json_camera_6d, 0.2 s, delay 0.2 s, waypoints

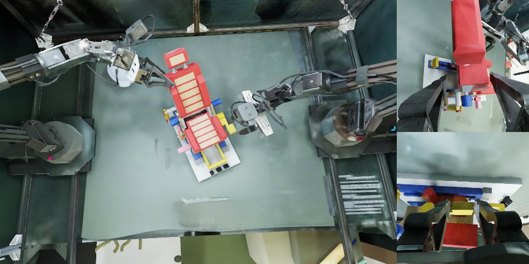R 117 -14 822, -63 44 65, 43 88 -18, 32. L -86 -147 710, 85 20 48, 33 51 -79, 59. Camera 861, -1 -26 -97
{"right": {"position": [0.117, -0.014, 0.822], "rotation": [0.651, -0.162, 0.741, 0.430, 0.884, -0.184], "gripper": 0.032}, "left": {"position": [-0.086, -0.147, 0.710], "rotation": [0.402, -0.838, -0.369, 0.333, 0.509, -0.794], "gripper": 0.059}}

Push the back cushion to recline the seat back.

{"right": {"position": [0.117, -0.015, 0.820], "rotation": [0.650, -0.161, 0.743, 0.432, 0.882, -0.188], "gripper": 0.052}, "left": {"position": [-0.100, -0.153, 0.688], "rotation": [0.400, -0.836, -0.376, 0.319, 0.512, -0.798], "gripper": 0.060}}
